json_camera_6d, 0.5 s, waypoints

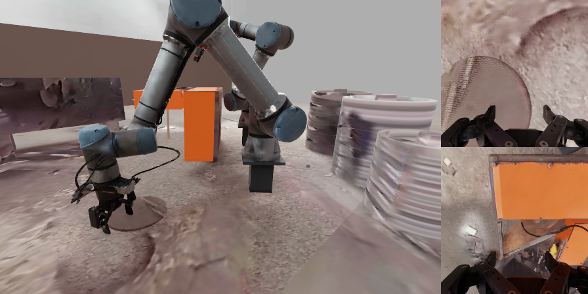R -168 -576 1460, -47 84 28, -5 29 -95, 88. L -327 246 698, 4 92 38, -39 37 -85, 88. Camera 453, 0 -95 -30
{"right": {"position": [-0.168, -0.576, 1.460], "rotation": [0.881, 0.463, 0.097, -0.049, 0.294, -0.955], "gripper": 0.088}, "left": {"position": [-0.327, 0.246, 0.698], "rotation": [0.921, 0.116, -0.371, -0.387, 0.366, -0.847], "gripper": 0.088}}

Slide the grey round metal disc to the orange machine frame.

{"right": {"position": [-0.168, -0.576, 1.460], "rotation": [0.881, 0.463, 0.097, -0.049, 0.294, -0.955], "gripper": 0.088}, "left": {"position": [-0.321, 0.246, 0.711], "rotation": [0.921, 0.116, -0.372, -0.388, 0.364, -0.847], "gripper": 0.088}}
